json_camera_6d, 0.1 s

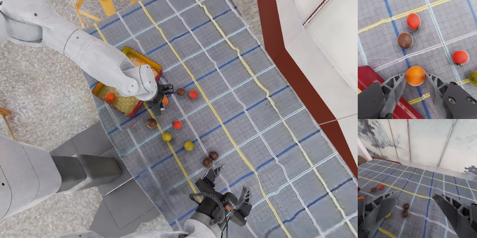R 148 164 611, 56 -49 67, 74 66 -14, 79. L -67 -72 890, 23 15 96, 18 96 -19, 36. Camera 878, 0 -20 -98
{"right": {"position": [0.148, 0.164, 0.611], "rotation": [0.378, -0.568, -0.731, 0.735, 0.664, -0.136], "gripper": 0.079}, "left": {"position": [-0.067, -0.072, 0.890], "rotation": [0.956, -0.218, -0.197, 0.180, 0.965, -0.193], "gripper": 0.036}}

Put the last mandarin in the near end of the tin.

{"right": {"position": [0.148, 0.164, 0.611], "rotation": [0.378, -0.568, -0.731, 0.735, 0.664, -0.136], "gripper": 0.079}, "left": {"position": [-0.064, -0.078, 0.863], "rotation": [0.953, -0.220, -0.206, 0.181, 0.964, -0.194], "gripper": 0.029}}
